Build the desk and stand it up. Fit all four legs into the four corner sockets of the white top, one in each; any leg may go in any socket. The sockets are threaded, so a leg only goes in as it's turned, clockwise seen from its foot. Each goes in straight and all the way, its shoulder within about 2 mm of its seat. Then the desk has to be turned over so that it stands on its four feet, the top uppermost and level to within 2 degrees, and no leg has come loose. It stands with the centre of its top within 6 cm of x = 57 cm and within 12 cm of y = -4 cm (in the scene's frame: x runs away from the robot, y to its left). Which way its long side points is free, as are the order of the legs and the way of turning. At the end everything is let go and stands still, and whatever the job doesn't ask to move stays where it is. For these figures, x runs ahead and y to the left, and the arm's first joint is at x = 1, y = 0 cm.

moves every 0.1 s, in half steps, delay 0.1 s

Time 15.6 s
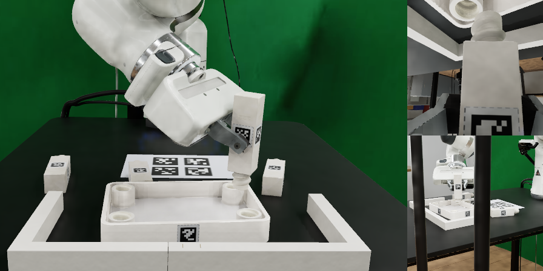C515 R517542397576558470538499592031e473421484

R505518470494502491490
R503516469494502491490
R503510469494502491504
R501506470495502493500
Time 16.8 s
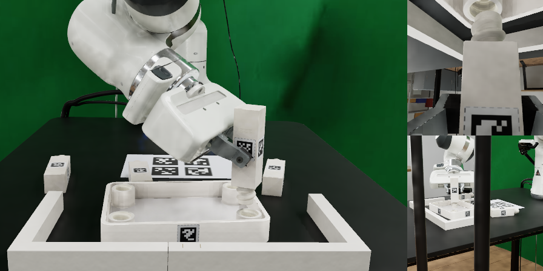C515 R517545393578553467539499592031e469425480

R501496504
R501494504
R499496503
R499496503
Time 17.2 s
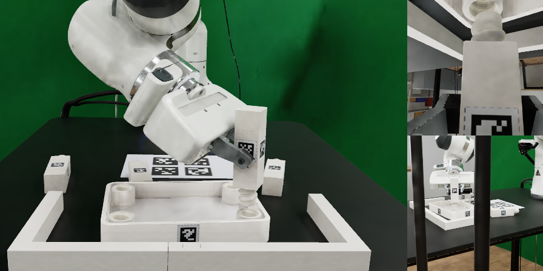C515 R517545393578553467539499592031e469426480

R497496503
R497496503
R497496503
R497496503
R498498505
R500500504
R500502506
R500502506
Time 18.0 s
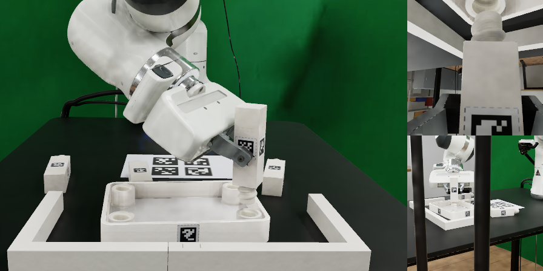C515 R517544393578553467539500592031e469425480

R500502506
R500502506
R500502504
hold
hold
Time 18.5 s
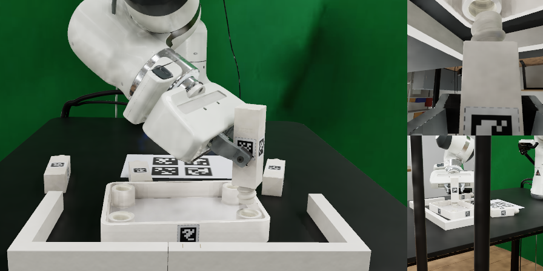C515 R517545393578553468539500592031e469425481

R502500499501500502504
R502500499501500502490
R504500494501500502493
R507502491501500502493
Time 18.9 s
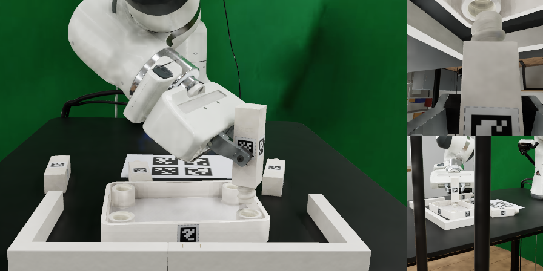C515 R517545394578554468538500592031e469425481

R508504488501500502493
R506504487
R503504486
R499502486
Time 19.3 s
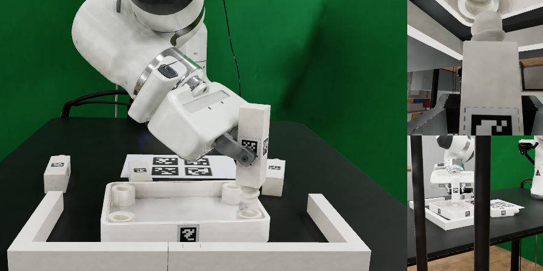C515 R519545394578554468538500593031e470425480

R499502486
R497502486
R499502486
R499502487
R500504489
R502506493
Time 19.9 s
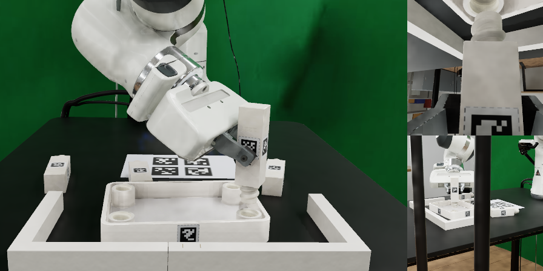C515 R518544392577554468538500592031e470425480

R501506497
R501508497
R502508499
R501506497
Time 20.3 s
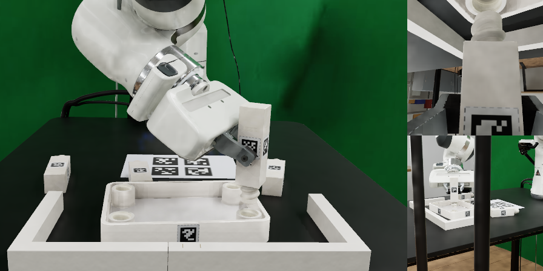C515 R518544392577555468538500592031e470425480

R499504498
hold
hold
hold
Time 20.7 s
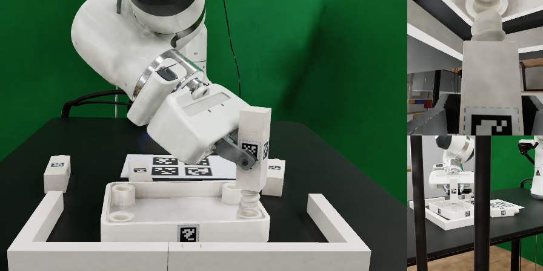C515 R518545392578554468538500592031e470426479

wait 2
R500504500
R499510498
R501512497
R501516497
R501514497
R501514497
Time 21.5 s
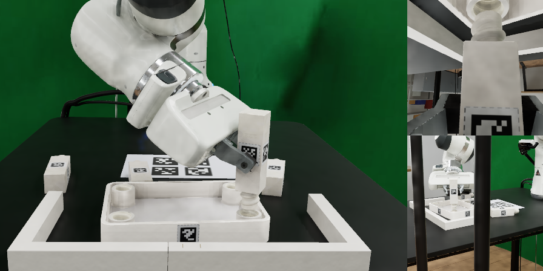C515 R518547392578554468539499592031e469427479

R502512499
R502510499
R502508499
R502508499
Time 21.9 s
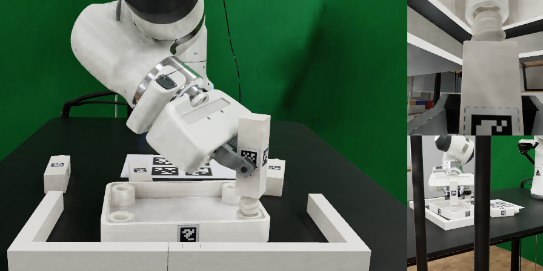C515 R518548392578554468539498592031e469428478

R502510499
R502512499
R501516502
R501520502
R501518502
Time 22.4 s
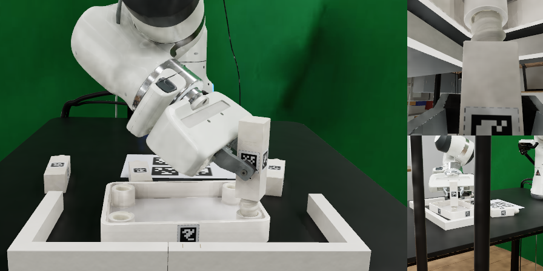C515 R518549392578555468539498592031e469428478

R500518500
R502522499
R502518499
R502514499
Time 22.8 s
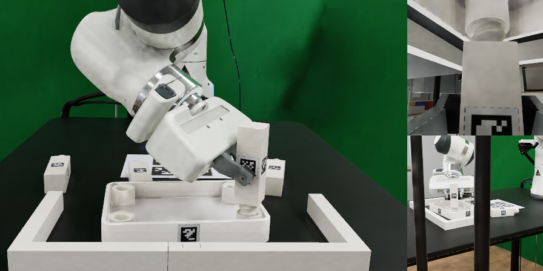C515 R518551392578555469539498592031e468430477

R502510499
R502506499
R500506500
R500504500
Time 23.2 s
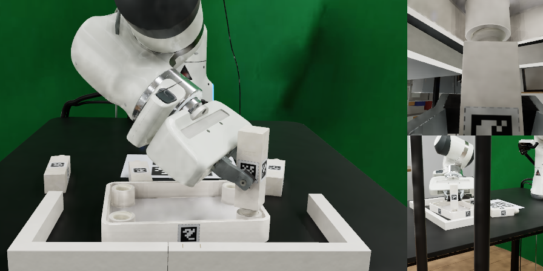C515 R518552392578555469538499592031e468430476

hold
hold
hold
R499502498499502498525
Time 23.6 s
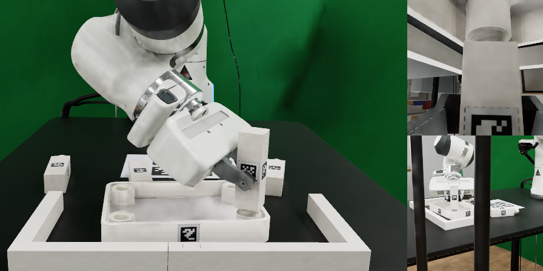C515 R518552392578555469537500593031e468431476

R499502498499502498525
R501500497499504498515
hold
R502496499
